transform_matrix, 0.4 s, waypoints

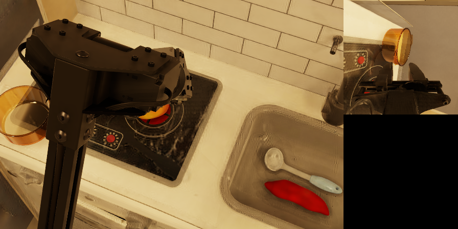R 273 148 66, -24 88 -41, -15 38 91, 25. Camera 8 -126 632, 46 21 -86, 42 -91 0
matrix: -0.958 -0.148 -0.244 0.273 -0.283 0.381 0.880 0.148 -0.038 0.913 -0.407 0.066; gripper: 0.025

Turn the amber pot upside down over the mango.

matrix: -0.959 -0.127 -0.253 0.260 -0.282 0.374 0.883 0.171 -0.017 0.919 -0.395 0.047; gripper: 0.024
